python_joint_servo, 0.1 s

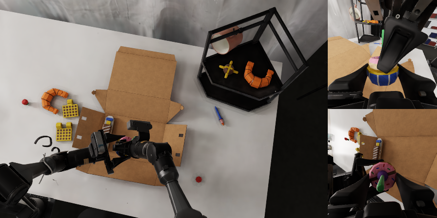R joints 37 96 -67 34 46 2, 279 0 135, 9 54 -84, 23 -83 -51, 66. L joints -30 99 -27 40 -58 -21, 276 15 117, 44 -85 -29, -86 -49 11, 74. Camera 122 -165 1272, 27 6 -96, 21 -98 0
right.servo_j([0.646, 1.668, -1.174, 0.602, 0.797, 0.033])
right.gripper.move(0.066)
left.servo_j([-0.521, 1.734, -0.464, 0.690, -1.016, -0.371])
left.gripper.move(0.074)

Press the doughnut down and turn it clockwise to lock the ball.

right.servo_j([0.639, 1.706, -1.177, 0.632, 0.778, 0.069])
right.gripper.move(0.055)
left.servo_j([-0.524, 1.748, -0.474, 0.674, -0.974, -0.358])
left.gripper.move(0.070)
